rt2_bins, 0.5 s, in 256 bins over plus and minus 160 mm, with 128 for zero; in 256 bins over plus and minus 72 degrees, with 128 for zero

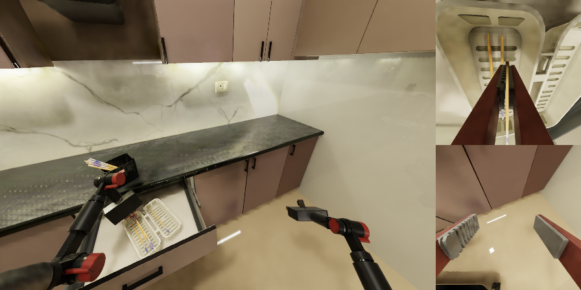R 605 -403 -131, 73 0 -69, 0 -100 1, 70. L 537 459 -132, 5 -15 -99, 75 -64 14, 3. Base. Camera 100 1 580, 86 3 -51, 2 -100 -2

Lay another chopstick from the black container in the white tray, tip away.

0 128 128 128 128 128 128 0 128 129 105 122 134 128 206 128 128 128
